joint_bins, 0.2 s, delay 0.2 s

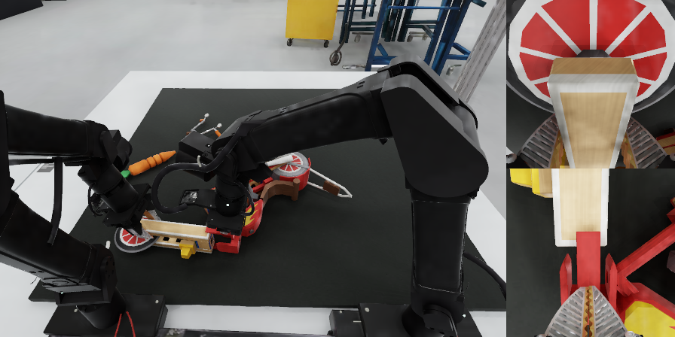R joints 68 110 79 -48 1 -19, 160 78 87, 10 17 -98, 99 -9 8, 0. L joints 6 74 36 -53 19 -77, 175 254 62, 1 -31 -95, 99 -10 4, 31. Camera -195 -3 566, 75 4 -66, 4 -100 -1

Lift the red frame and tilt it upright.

128 128 128 128 128 128 2 124 127 127 129 128 124 0
